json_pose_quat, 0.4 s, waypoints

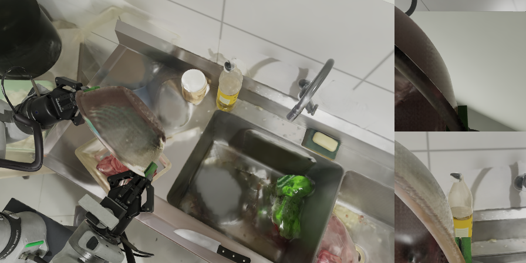R 310 79 550, 99 -16 2, -16 -99 3, 4. L 410 284 590, 54 -75 38, 59 66 46, 4. Camera 219 -83 1176, 33 16 -93, 43 -90 0
{"right": {"position": [0.310, 0.079, 0.550], "rotation": [0.068, 0.699, -0.049, 0.710], "gripper": 0.004}, "left": {"position": [0.410, 0.284, 0.590], "rotation": [0.813, 0.374, 0.412, -0.173], "gripper": 0.004}}

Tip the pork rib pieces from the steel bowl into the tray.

{"right": {"position": [0.293, 0.093, 0.528], "rotation": [0.101, 0.651, -0.028, 0.752], "gripper": 0.000}, "left": {"position": [0.390, 0.299, 0.574], "rotation": [0.853, 0.347, 0.343, -0.184], "gripper": 0.000}}
